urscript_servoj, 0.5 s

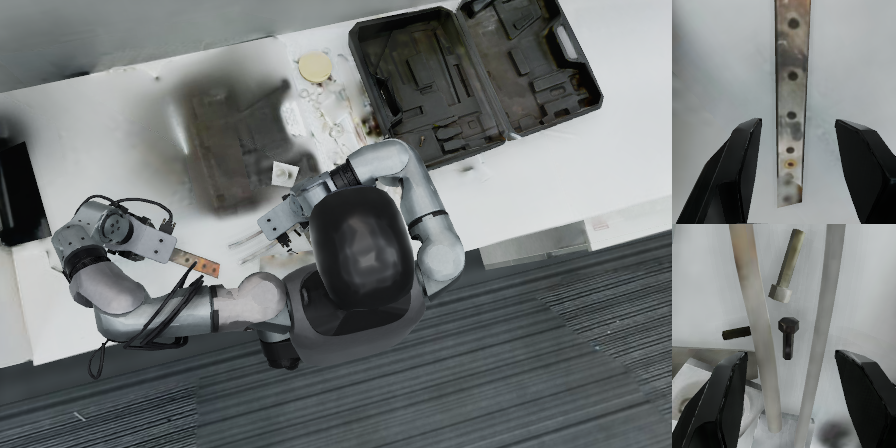R joints -98 -11 90 -6 57 70 20, 174 33 17, -3 6 -100, 94 35 -1, 47. L joints -96 103 -116 23 -9 -57 -59, 161 326 82, -13 -18 -98, -84 54 1, 42. Camera 0 133 1023, 14 -17 -97, -20 -97 14
servoj([-1.7018, -0.1916, 1.5681, -0.1132, 0.9891, 1.2176, 0.3578]) # right
rq_move(107) # right
servoj([-1.6689, 1.8026, -2.0321, 0.3999, -0.1490, -0.9997, -1.0379]) # left
rq_move(125) # left

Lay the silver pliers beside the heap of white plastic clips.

servoj([-1.6945, -0.1934, 1.5657, -0.1205, 0.9924, 1.2233, 0.3514]) # right
rq_move(241) # right
servoj([-1.6689, 1.7976, -2.0298, 0.4021, -0.1515, -0.9997, -1.0379]) # left
rq_move(123) # left
